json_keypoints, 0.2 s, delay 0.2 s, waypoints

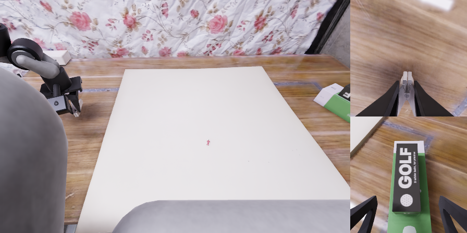R 421 -565 127, 71 35 -62, 44 -90 0, 75. L 456 373 51, 0 -2 -100, -37 93 -1, 18. Base. Camera 65 59 425, 69 0 -72, 0 -100 0
{"right": {"points": [336.2, -607.0, 200.6, 400.1, -522.6, 126.8, 441.8, -607.6, 126.5]}, "left": {"points": [456.6, 374.5, 171.4, 449.4, 390.2, 51.1, 463.5, 355.0, 51.6]}, "base": [0.0, 0.0, 0.000]}

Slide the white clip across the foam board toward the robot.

{"right": {"points": [315.9, -615.6, 255.0, 380.3, -531.7, 180.7, 421.6, -618.4, 180.6]}, "left": {"points": [458.8, 375.6, 179.4, 453.1, 387.8, 59.3, 463.8, 361.4, 59.5]}, "base": [0.0, 0.0, -0.001]}
